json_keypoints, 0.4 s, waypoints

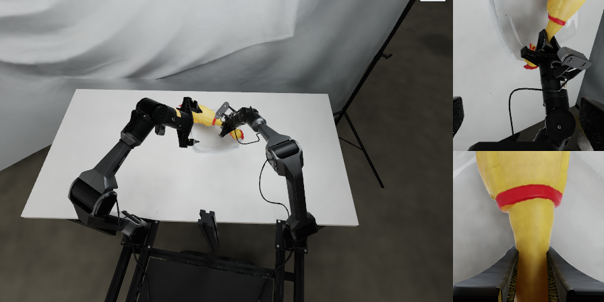R 482 -20 65, 34 44 -83, 83 -55 5, 20. L 310 71 306, 37 -41 -83, 90 -6 43, 99. Camera -158 -43 991, 48 1 -88, 2 -100 0
{"right": {"points": [441.3, -72.5, 164.4, 465.4, -8.5, 63.7, 499.0, -30.8, 65.7]}, "left": {"points": [265.9, 121.1, 405.8, 363.6, 67.5, 331.3, 256.3, 75.2, 280.3]}}

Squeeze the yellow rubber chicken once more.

{"right": {"points": [443.6, -72.4, 154.1, 477.9, -14.8, 54.1, 494.5, -25.8, 55.5]}, "left": {"points": [266.0, 121.1, 405.7, 363.9, 67.7, 331.3, 256.2, 75.3, 280.1]}}
